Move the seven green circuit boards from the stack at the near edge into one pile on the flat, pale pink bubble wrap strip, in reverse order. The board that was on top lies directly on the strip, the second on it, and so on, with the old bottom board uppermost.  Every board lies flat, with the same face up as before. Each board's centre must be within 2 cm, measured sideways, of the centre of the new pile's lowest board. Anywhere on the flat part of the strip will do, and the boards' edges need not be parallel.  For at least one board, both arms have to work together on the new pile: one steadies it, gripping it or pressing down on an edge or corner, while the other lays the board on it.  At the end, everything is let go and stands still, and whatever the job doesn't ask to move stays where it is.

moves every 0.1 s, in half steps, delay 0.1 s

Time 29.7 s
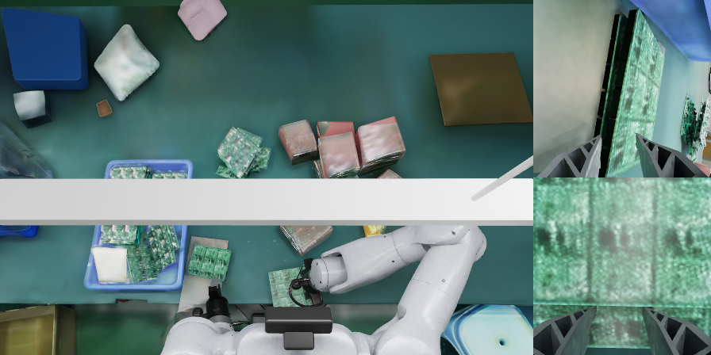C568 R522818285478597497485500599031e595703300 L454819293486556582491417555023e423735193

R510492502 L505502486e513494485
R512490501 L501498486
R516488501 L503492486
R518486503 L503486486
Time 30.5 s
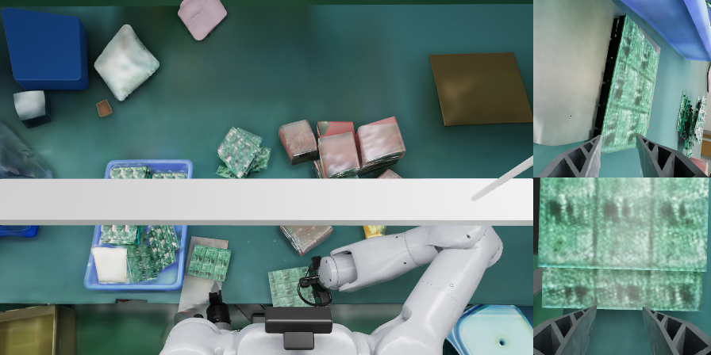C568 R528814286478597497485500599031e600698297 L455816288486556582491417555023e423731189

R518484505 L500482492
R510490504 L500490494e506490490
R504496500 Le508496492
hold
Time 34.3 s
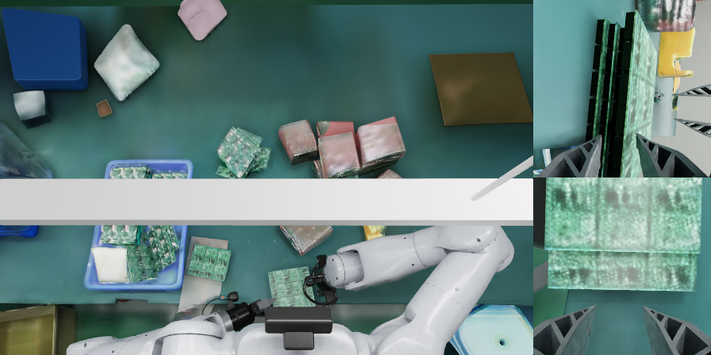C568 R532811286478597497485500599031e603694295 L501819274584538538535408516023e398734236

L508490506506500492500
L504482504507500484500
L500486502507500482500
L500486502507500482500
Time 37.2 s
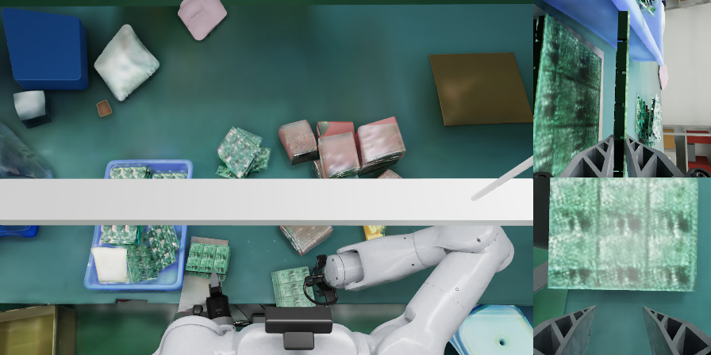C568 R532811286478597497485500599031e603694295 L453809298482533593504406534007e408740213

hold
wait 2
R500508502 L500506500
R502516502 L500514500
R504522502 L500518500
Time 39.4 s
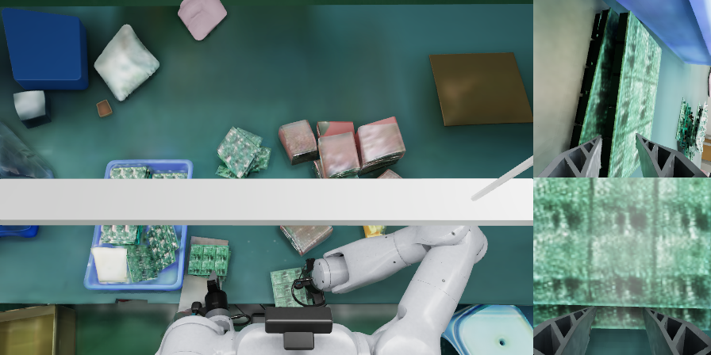C568 R524820285478597497485500599031e595704300 L453818297485556581490417555023e408737210

R476502497 L503500482
R492496500 L505500482e513494473
R508490504 L505500482e517494469
R512492503 L499502486
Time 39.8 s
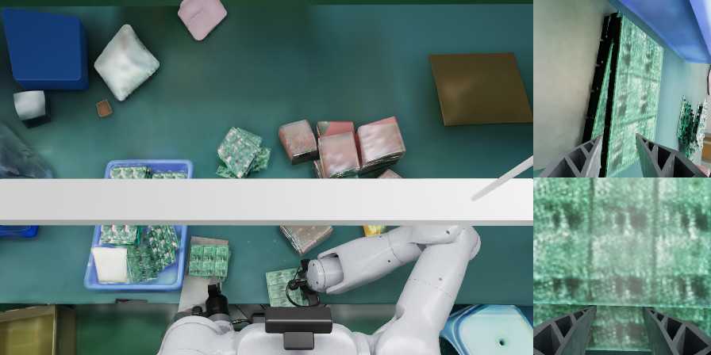C568 R521819285478597497485500599031e593706301 L454818294485556582491417555023e409736207

R512492503 L501498488
R516488503 L503490486
R520486505 L503486486
R520486505 L502484490e509484476
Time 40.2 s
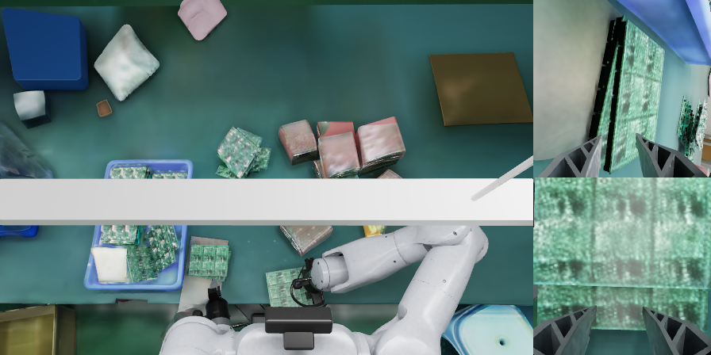C568 R524817285478597496485500599031e596703300 L454816291485556581490417555023e410734204

R520486505 L500480494e511484471
R520486505 L498482490
R520486505 L502482492
R520486505 L502482492
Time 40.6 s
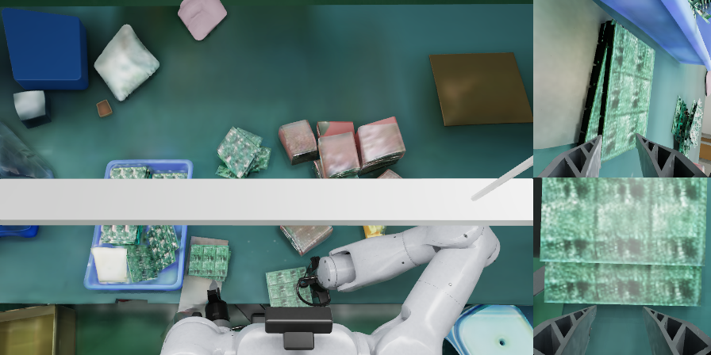C568 R528814286478597496485500599031e599699297 L454812290485556581490417555023e411731200

R512490503 L500490494e507490484
R504496502 Le509494486
hold
hold
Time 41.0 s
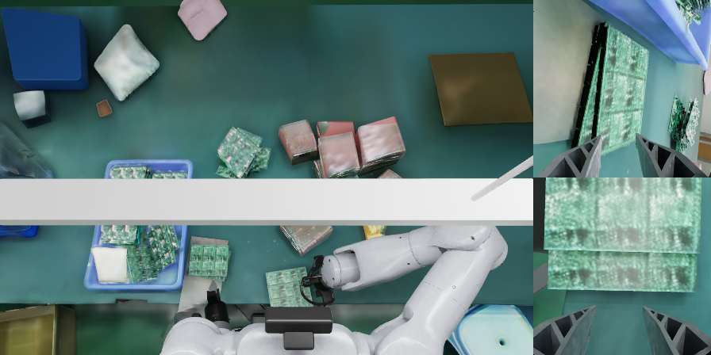C568 R530813286478597497485500599031e601697296 L454810289485556582490417555023e411730199

hold
L512500503502504498500e498504504
L543498514508518496500e491512518
L583496522514536491500e482522541
L613492521520550491500e473526559
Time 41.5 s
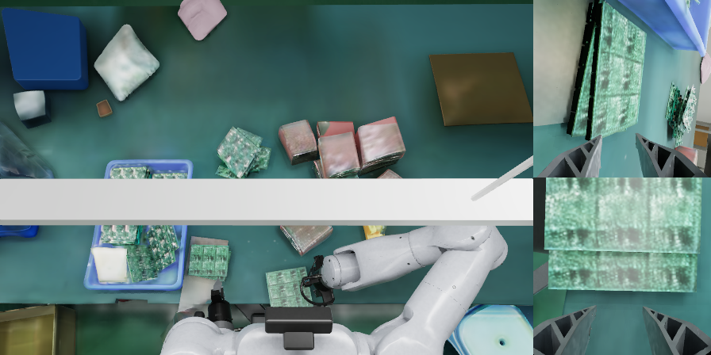C568 R530813286478597497485500599031e601697296 L461810291494553584493415553023e410731201

L628492506522562491500e467526576
L629496484522572493500e462520588
L610504461520576497500e460508592
L581516440516576501500e462498590
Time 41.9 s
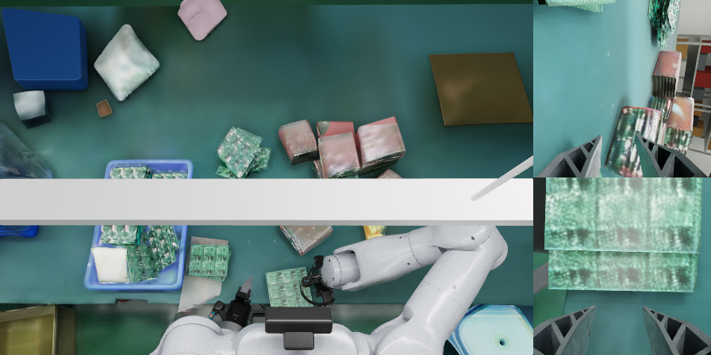C568 R530813286478597497485500599031e601697296 L484808291531541586505409541023e405735214

L545528428512570505500e466486582
L513536423508562508500e471480571
L491536430502552510500e475476557
L478530447500538510500e482476543
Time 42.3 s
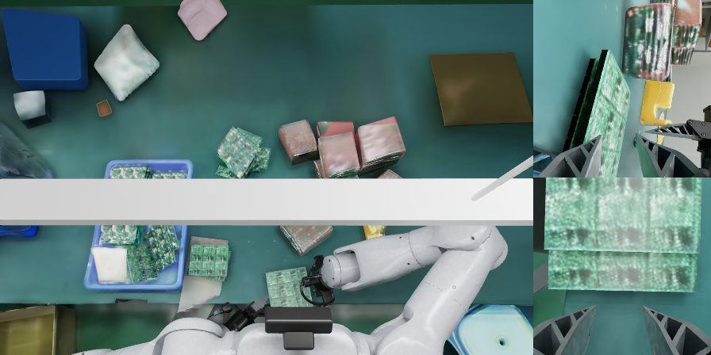C568 R530813286478597497485500599031e601697296 L496813274572535560525406524023e398733231

L481520469500522506500e489486525
L489510488500508504500e496494510
L496502498
hold
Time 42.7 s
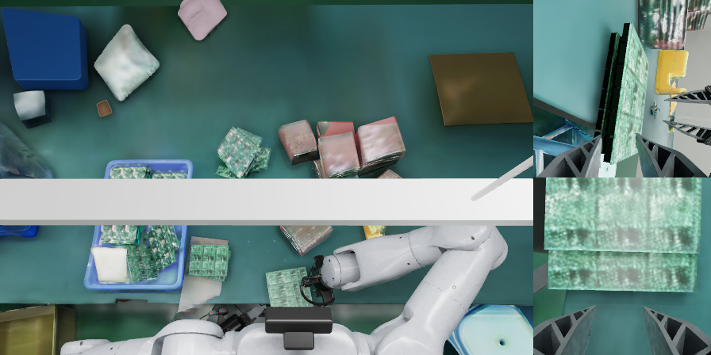C568 R530813286478597497485500599031e601697296 L493816269578538550532407520023e395730235

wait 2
L504508502
L508516506500502500500
L512520507
L512518509
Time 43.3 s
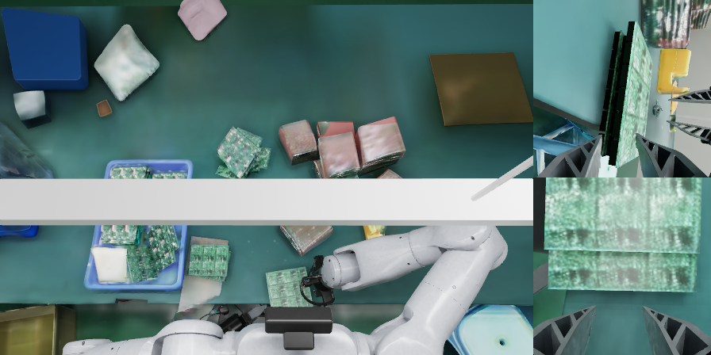C568 R530813286478597497485500599031e601697296 L494818270578538549532407520023e396732236

L517510511
L519504511
L521502513
L519500513
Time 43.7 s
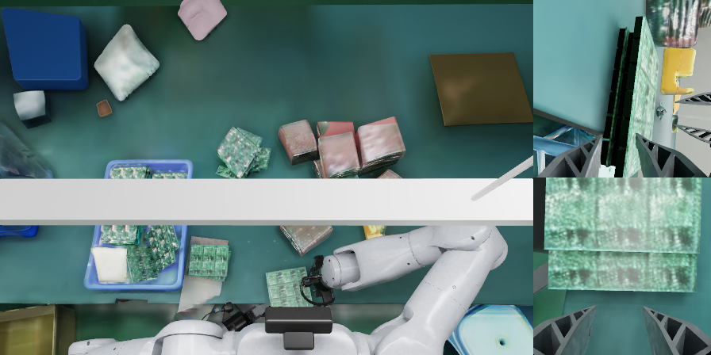C568 R530813286478597497485500599031e601697296 L497821271578538549532408521023e398735236

L513498511
L510498510
L512500509
L508490508506502492500
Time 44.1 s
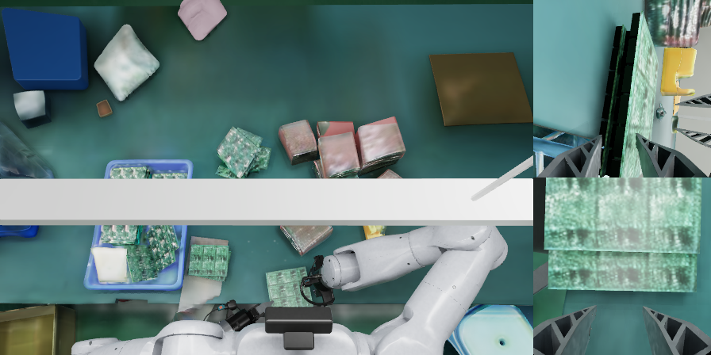C568 R530813286478597497485500599031e601697296 L499821273578538549532408521023e399736236

L504480504511502483500
L498484504513500483500
L500484502511500483500
L500484500507500486477
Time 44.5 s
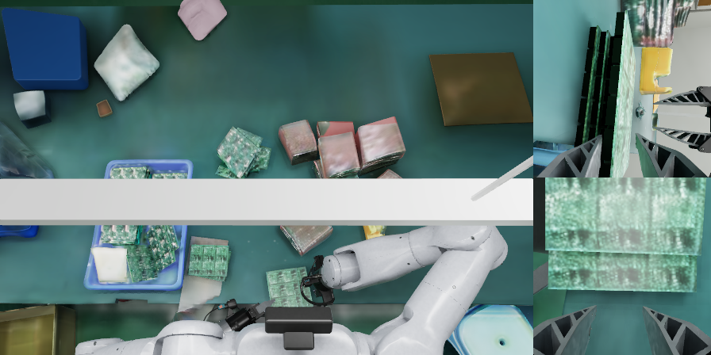C568 R530813286478597497485500599031e601697296 L501817274582525551522403513023e400738236

L500484500507500488477
L500486500504500494490
L500488500500500498494
L500490500500500498494
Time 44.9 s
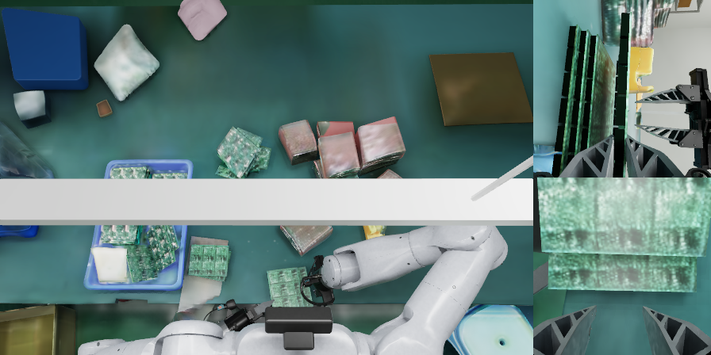C568 R530813286478597497485500599031e601697296 L501813274584518551515402509007e401739235

L500496502500498500494
hold
hold
hold
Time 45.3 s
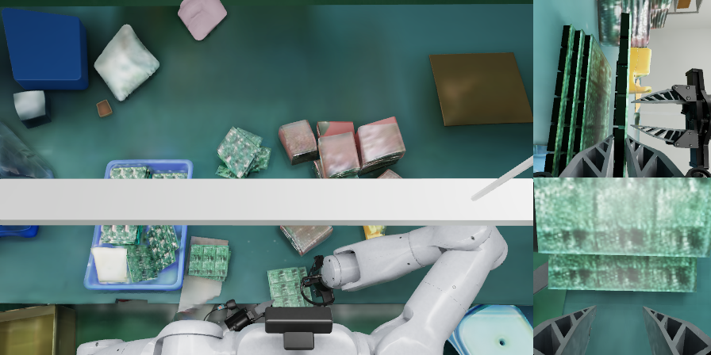C568 R530813286478597497485500599031e601697296 L501812274584518552515402509007e401739235

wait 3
L500496508502496500494e502502496
L497486532504482498494e505506486
L491474560504462496494e511510471
L473464577504444496494e516512455
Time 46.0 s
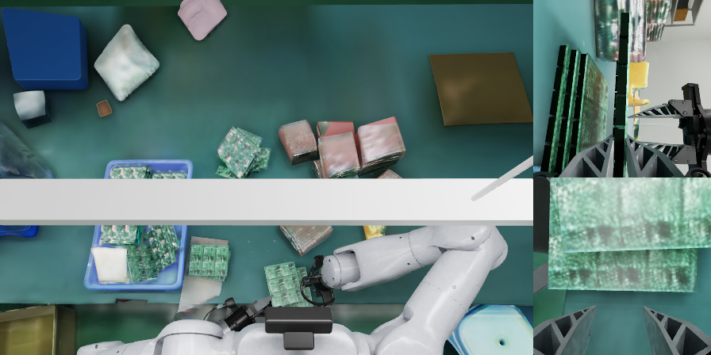C568 R530813286478597497485500599030e601697296 L500811279578516561514401509007e401739233

L448464582500432498494e519510443
L417472578496424502494e523504433
L389482561492420508494e525500429
L369492536486422511494e525492429
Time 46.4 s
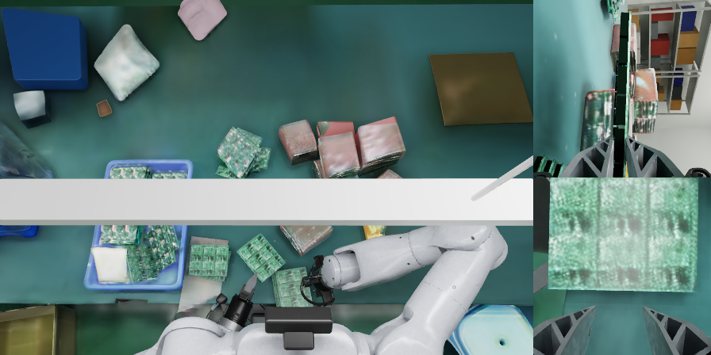C568 R530813286478597497485500599030e601697296 L488805295544516588510401513007e405741223

L366498510485430513494e523486433
L375500490485440513494e521484441
L401502480484454511494e516484455
L441502483490472506494e511490471
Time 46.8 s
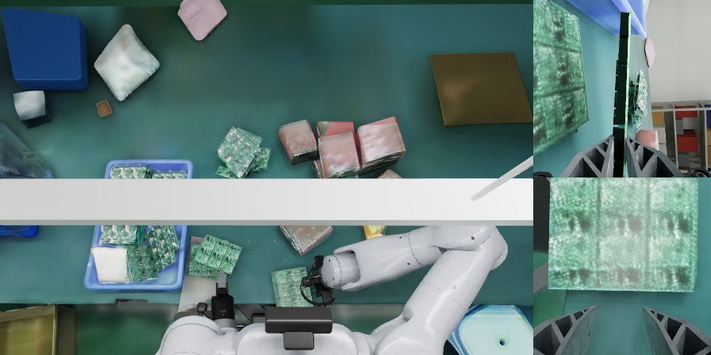C568 R530813286478597497485500599030e601697296 L461804299493528596509404528007e409739210

L478500491496490502494e505496488
L496500498
hold
hold
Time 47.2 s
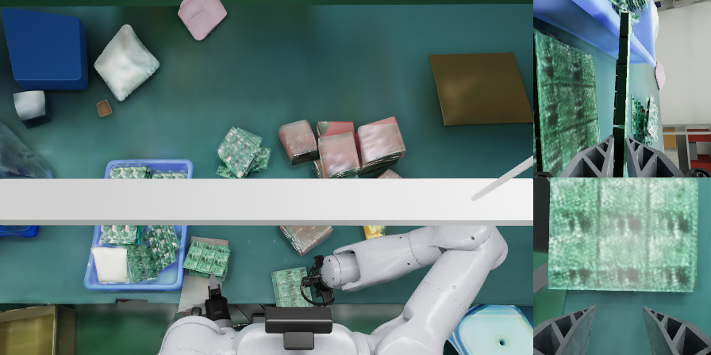C568 R530813286478597497485500599030e601697296 L453805296481532593508406534007e410737207

hold
R500508504 L502506502
R502516508 L502514500
R502520508 L500518500
R502520506 L500518500e529510475
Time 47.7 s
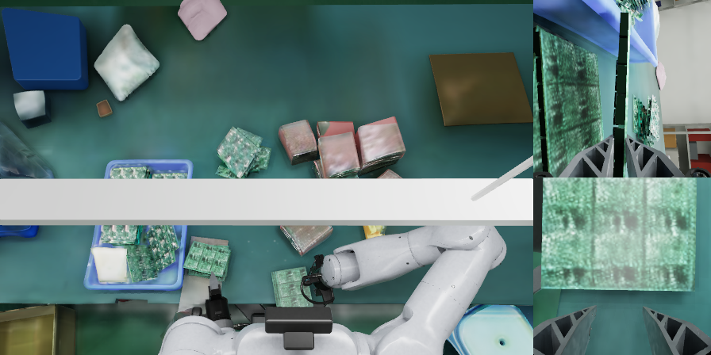C568 R530815287477597497485500599030e601698296 L453807296481532593508406534007e412738206

R502520506 L500518502e533510471
R502522506 L496524496
R504522506 L498518498
R504520506 L500514500
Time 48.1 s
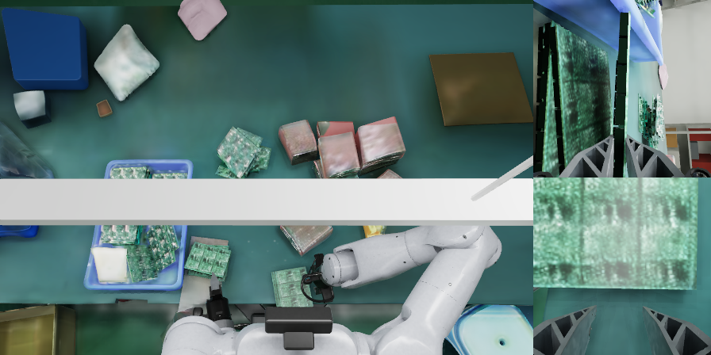C568 R531818288477597497486500599030e600699297 L453810297481532593508406534007e416739203

R498516504 L500512500492498492518e513496483
R492512500 L498514500481496487518e505486482
R482506499 L494510498479494485513
R478502499 L498508500479496483500
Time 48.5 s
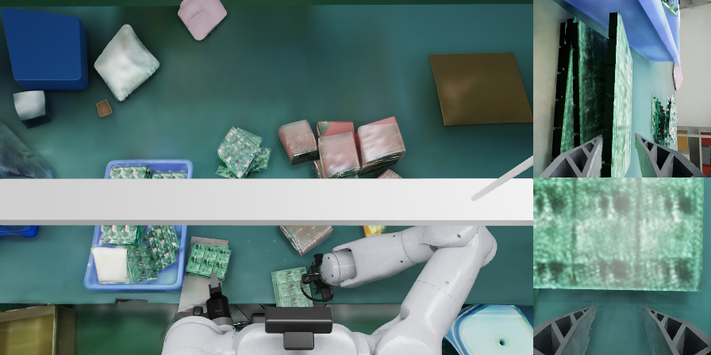C568 R530821289478597497485500599030e598702298 L453814296482541589502409542022e417738200

R478500499500496500500 L500508498479496483500
R478500499 L500506500479496483500e492484494
R478500499500494500500 L500508500490498490500e507492486
R476502499500494500500 L496506502
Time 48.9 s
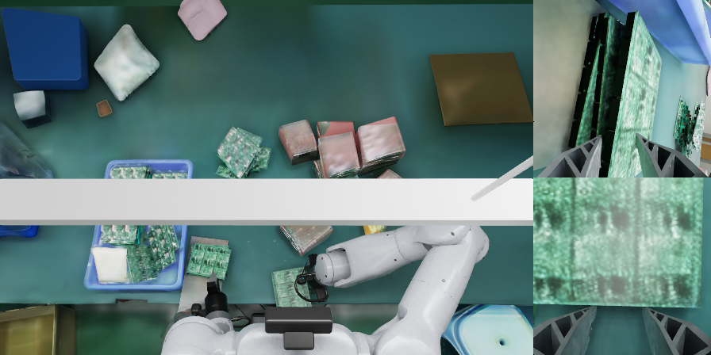C568 R526821289478597496484500599030e595703300 L453816296485556582490417555023e414735201

R476502499500494500500 L500508490
R476500497500494500500 L501502486
R478500497500492500500 L503500482e517490475
R476500499500492500500 L505500480e521490471
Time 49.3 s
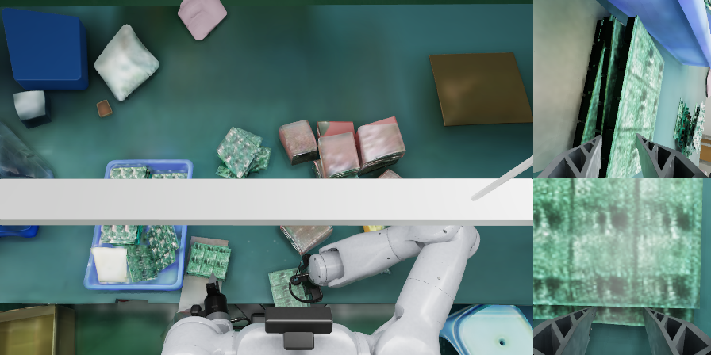C568 R522821288478598496480500598030e591704302 L453816295485555582490417554023e415735199

R476500499500494500500 L501502482
R476500497500494500500 L501502488
R494496498 L502500492
R508490502 L502500490
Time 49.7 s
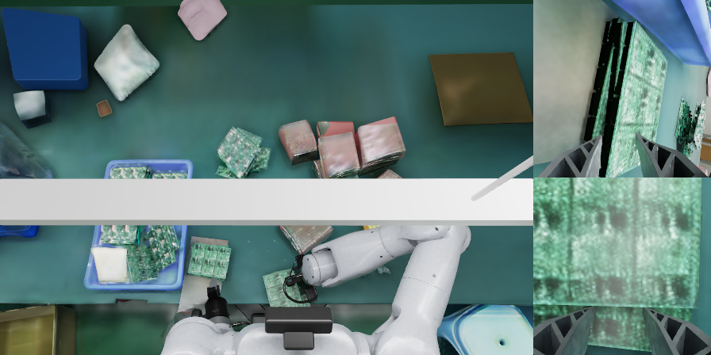C568 R518821288479598495476500597030e588705304 L453816292485556582490417555023e418733195

R510492504 L502500492e517494481
R510492506 L502496490e519490477
R516488503 L499492484
R518486505 L501486486
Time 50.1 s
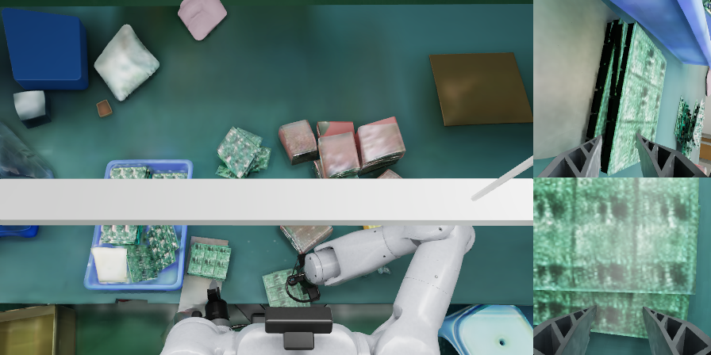C568 R520820289479598495475500597030e589702303 L454815290485556582490417555023e420732193

R518486507 L502482490
R518484507 L502480494
R520484507 L502482494e509482482
R518486505 L502482492e513482479
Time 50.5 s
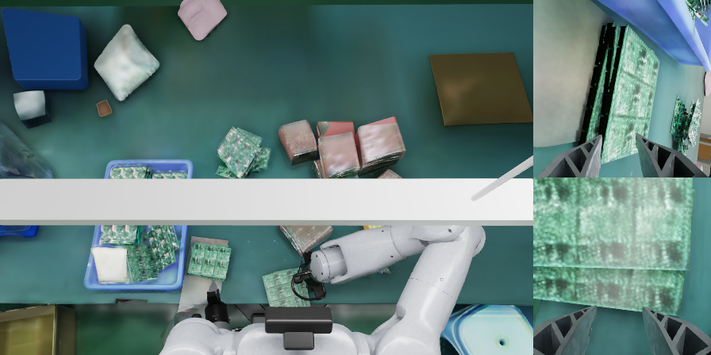C568 R524817290479598495475500597030e593699302 L454812289485555582490417555023e419729191

R518486505 L500482490
R510490504 L500490494
R504496504
hold
